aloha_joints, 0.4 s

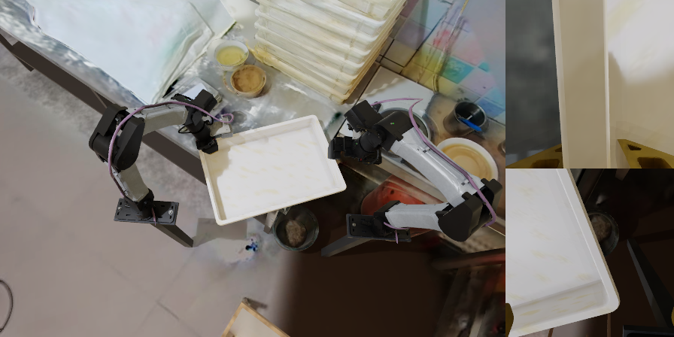R joints 38 72 65 -72 1 38, 184 -260 169, 14 10 -98, 0 -100 -10, 94. L joints -31 100 60 -43 18 37, 250 193 44, -6 -32 -95, -92 -34 17, 21. Camera -223 24 1003, 38 2 -92, 7 -100 1
[-0.537, 1.752, 1.055, -0.754, 0.310, 0.638, 0.23, 0.655, 1.261, 1.127, -1.263, 0.010, 0.662, 1.00]

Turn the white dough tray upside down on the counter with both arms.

[-0.487, 2.004, 1.429, -0.999, 0.430, 1.034, 0.06, 0.738, 1.300, 1.085, -1.207, -0.026, 0.770, 1.00]
